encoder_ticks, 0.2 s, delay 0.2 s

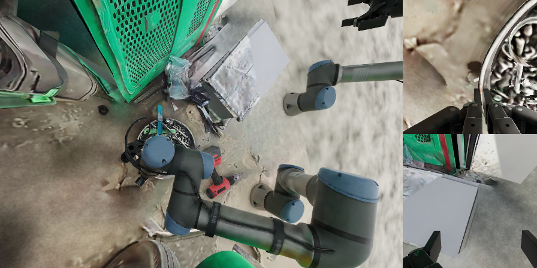R joints -73 -53 -111 -77 82 15, 368 -368 427, 49 1 -87, -1 -100 -1, 87. L joints -79 -127 -84 -66 112 25, 652 391 41, -19 34 -92, -31 -91 -27, 4. Camera 790 282 729, -37 -18 -91, -82 -39 41
1220,1447,786,1166,2985,2217,87,1148,602,1091,1294,3317,2330,4

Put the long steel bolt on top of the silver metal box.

1220,1447,786,1166,2985,2217,87,1149,602,1095,1288,3314,2329,28
